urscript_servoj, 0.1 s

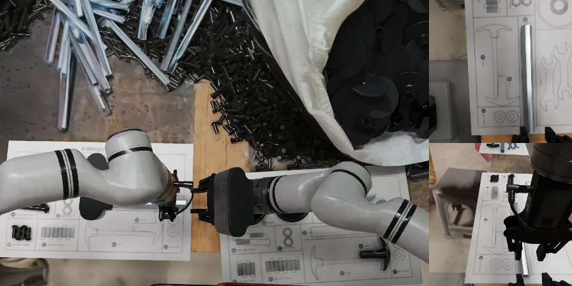R joints 34 112 -136 -77 -117 -44 131, 260 76 64, 4 63 -77, 100 3 8, 30. L joints -54 -89 153 91 113 64 -340, 261 123 65, 0 -8 -100, 100 -3 0, 30. Camera 134 45 1034, 24 0 -97, 2 -100 0
servoj([0.5951, 1.9515, -2.3802, -1.3525, -2.0342, -0.7716, 2.2797]) # right
rq_move(131) # right
servoj([-0.9508, -1.5485, 2.6740, 1.5966, 1.9780, 1.1175, -5.9425]) # left
rq_move(133) # left

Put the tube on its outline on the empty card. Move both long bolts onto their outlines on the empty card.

servoj([0.6452, 2.0496, -2.3833, -1.2692, -2.1095, -0.7389, 2.3336]) # right
rq_move(128) # right
servoj([-0.8729, -1.4912, 2.6535, 1.6184, 1.9875, 1.1249, -5.8715]) # left
rq_move(131) # left
